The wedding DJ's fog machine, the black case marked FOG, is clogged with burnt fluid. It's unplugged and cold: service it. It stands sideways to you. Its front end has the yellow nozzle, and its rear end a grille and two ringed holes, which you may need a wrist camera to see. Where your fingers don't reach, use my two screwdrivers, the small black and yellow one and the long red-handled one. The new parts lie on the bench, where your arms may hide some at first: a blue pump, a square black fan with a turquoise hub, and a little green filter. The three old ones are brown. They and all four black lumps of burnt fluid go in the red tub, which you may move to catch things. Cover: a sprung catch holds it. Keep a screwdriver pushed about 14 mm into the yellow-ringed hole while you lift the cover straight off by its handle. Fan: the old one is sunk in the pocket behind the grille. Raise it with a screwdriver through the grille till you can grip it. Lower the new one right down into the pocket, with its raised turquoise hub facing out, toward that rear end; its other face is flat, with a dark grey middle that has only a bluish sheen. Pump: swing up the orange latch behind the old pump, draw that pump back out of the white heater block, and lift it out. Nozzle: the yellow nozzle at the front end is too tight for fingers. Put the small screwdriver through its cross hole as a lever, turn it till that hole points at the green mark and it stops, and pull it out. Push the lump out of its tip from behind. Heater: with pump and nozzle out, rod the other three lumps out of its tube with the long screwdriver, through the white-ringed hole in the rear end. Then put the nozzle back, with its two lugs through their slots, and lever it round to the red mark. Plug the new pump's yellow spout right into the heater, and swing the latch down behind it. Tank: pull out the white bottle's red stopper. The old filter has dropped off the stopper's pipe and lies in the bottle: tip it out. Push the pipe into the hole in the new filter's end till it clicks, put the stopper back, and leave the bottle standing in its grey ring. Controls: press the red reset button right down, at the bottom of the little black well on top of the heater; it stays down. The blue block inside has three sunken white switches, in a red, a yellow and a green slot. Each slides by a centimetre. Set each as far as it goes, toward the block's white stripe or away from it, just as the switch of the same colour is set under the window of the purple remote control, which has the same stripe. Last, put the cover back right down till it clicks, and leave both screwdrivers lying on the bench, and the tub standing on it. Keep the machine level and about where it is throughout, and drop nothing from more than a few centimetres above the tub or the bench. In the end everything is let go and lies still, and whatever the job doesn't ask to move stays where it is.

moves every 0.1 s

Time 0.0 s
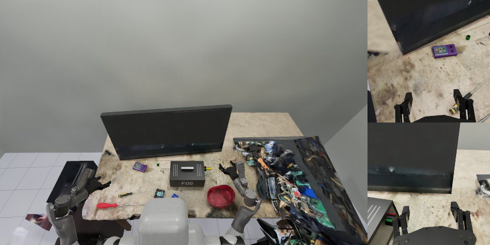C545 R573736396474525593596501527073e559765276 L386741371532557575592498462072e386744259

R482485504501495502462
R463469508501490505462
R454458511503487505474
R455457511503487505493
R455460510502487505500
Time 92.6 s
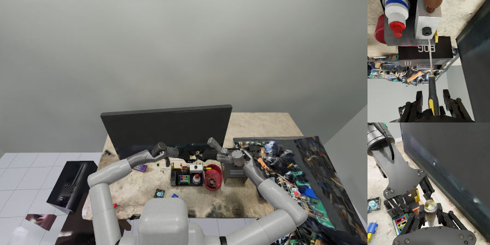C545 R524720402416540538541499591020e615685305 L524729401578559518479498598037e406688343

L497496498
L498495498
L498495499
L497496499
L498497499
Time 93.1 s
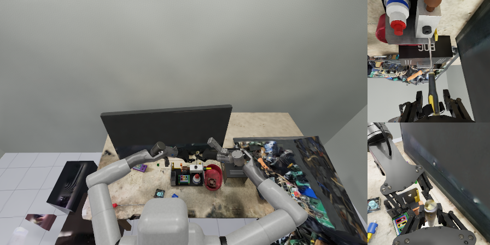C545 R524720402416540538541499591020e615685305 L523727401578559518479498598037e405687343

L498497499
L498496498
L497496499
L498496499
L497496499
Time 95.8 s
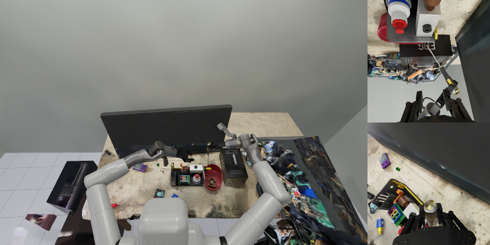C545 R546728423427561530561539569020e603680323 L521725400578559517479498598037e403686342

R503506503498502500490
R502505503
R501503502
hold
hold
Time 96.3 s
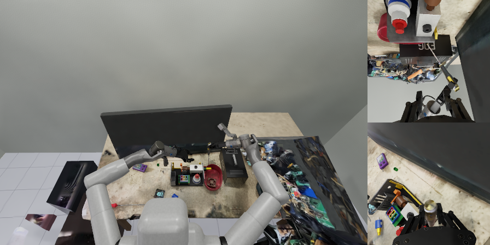C545 R547730424427561531562540567020e602680324 L521725400578559517479498598037e403686342

hold
R499502498499500500490
R499505497498500501490
R499504497
R500505497
R500505497
R499504498
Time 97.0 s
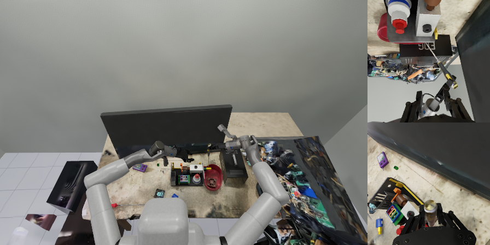C545 R547732423427561530562542567020e603681324 L521725400578559517479498598037e403686342

R499501499
hold
hold
R499502498
R498504497
R499503498
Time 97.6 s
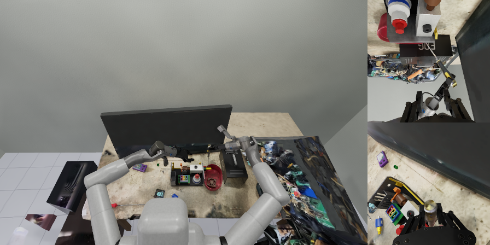C545 R547733422427561530562542567019e603681323 L521725400578559517479498598037e403686342

hold
hold
hold
R500502498
R500504497
R500506496
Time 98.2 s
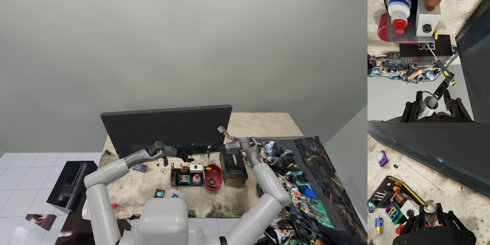C545 R547734421427561530562542567019e604682323 L521725400578559517479498598037e403686342

R499505496
R499503497
hold
hold
hold
R500502499
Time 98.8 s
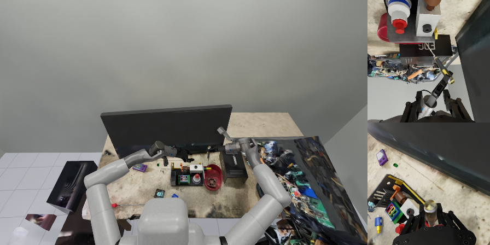C545 R547735420427561530562542567019e605682322 L521725400578559517479498598037e403686342

R500505498
R500505498
R500505497
R500505496
R500504497
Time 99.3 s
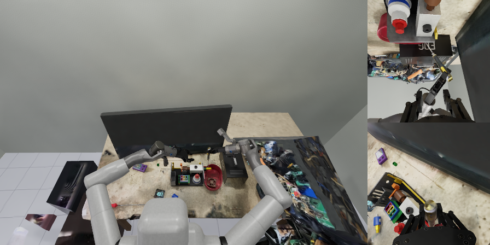C545 R547737419427561530562542567019e606683321 L521725400578559517479498598037e403686342

R500502499
hold
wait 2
R500500493506500500490
R500500486512500500490
R500499481514500500490
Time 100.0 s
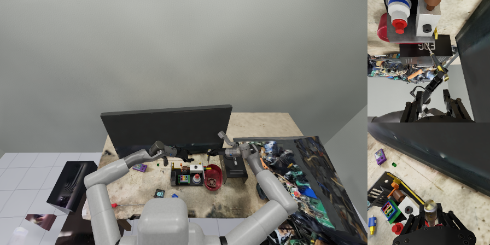C545 R547738416427557536562534571019e610685314 L521725400578559517479498598037e403686342

R499499481514500499490
R500499481514500499490
R500499481515500500490
R501501481515500500490
R501502480514500499490
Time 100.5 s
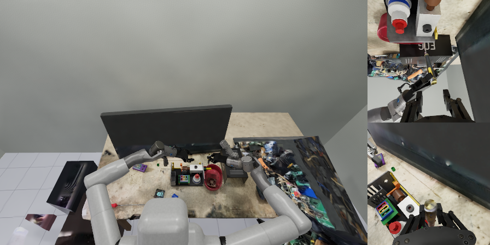C545 R546736408427546550562515577019e617688299 L521725400578559517479498598037e403686342

R501504480514500499490
R501506480515500499490
R501508480515500499490
R501509480514501499490
R501510480514501500490
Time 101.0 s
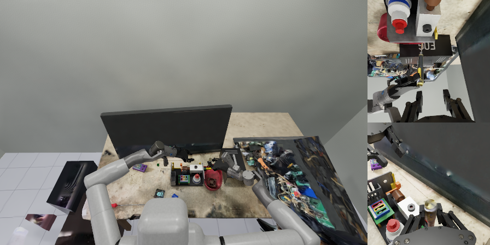C545 R546735399427530561562491578020e620692286 L521725400578559517479498598037e403686342

R501511480514500500490
R502513481514500499490
R502514481514501499490
R502515482513501499490
R502517482513501499490
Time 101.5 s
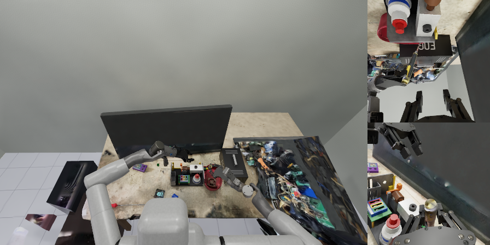C545 R546737390427508568562466571020e621693280 L521725400578559517479498598037e403686342

R502518483513500499490
R502519484513500499490
R502519486512500499490
R503519488510501499490
R502519490509501498490
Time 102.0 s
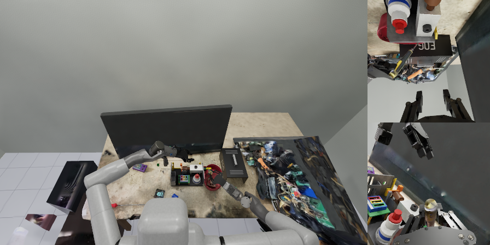C545 R546741383427489568563449559020e620695286 L521725400578559517479498598037e403686342

R502520491509501498490
R503520491509501498490
R503520492509501498490
R504512500498500498490
R504503509486500498490
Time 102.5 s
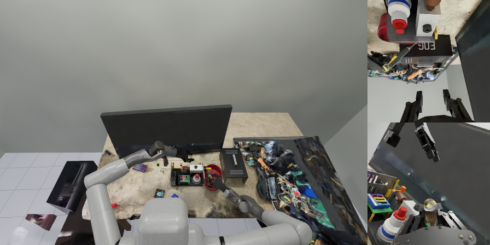C545 R545744380426483566562445556019e619697291 L521725400578559517479498598037e403686342

R506495513484502497490e505492471
R504491512485502498490
R502486508487500500490
R500484506489500500490
R500481501493500499490
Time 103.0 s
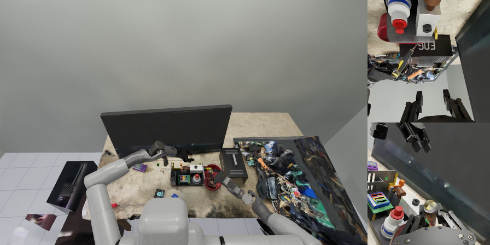C545 R547740384427503569562460567019e621694279 L521725400578559517479498598037e403686342

R499479497496500500490
R500480496497500500490
R499481496497500500490
R500481501495500500490
R499482505493499500490
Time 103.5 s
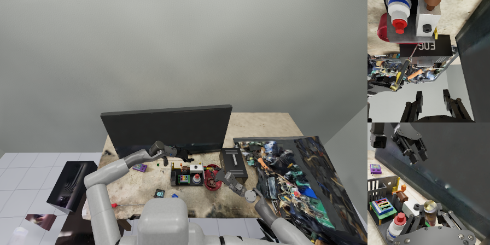C545 R547733383428508568562466570019e620693270 L521725400578559517479498598037e403686342

R500482509492500500490
R500483510491500500490
R499488506495499500490
R499494503
hold
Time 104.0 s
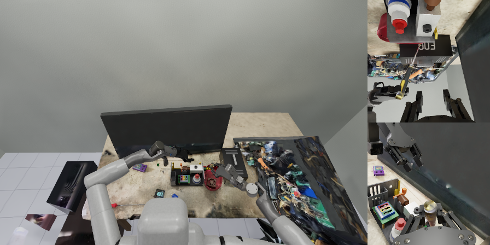C545 R547727386427516566562474574019e620693270 L521725400578559517479498598037e403686342

hold
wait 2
R491483498494500495490
R481466496487499490490
R474450494488497489490
R475453494488497489490
